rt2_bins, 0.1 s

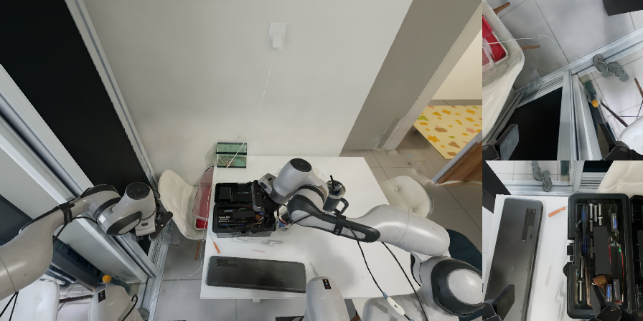R 393 -144 280, 0 31 -95, 100 0 0, 89. L 381 347 217, 11 21 -97, -89 46 0, 89. Camera -88 -31 1146, 69 -3 -73, -3 -100 2

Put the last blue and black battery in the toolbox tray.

0 128 128 128 128 128 128 1 128 128 128 128 128 128 0
